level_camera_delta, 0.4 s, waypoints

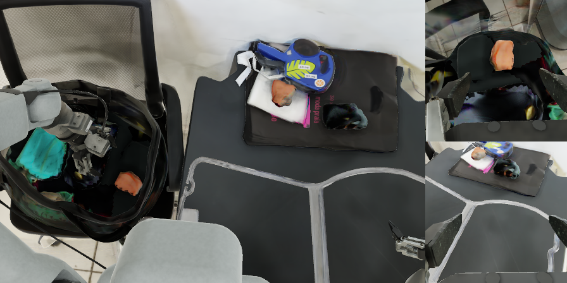R 423 1167 321, -24 60 76, 95 1 30, 100. L -270 1347 515, 33 94 -9, -39 5 -92, 81. Camera 1390, 0 92 39, 100 0 0

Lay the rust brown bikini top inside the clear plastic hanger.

L537634489501505499499
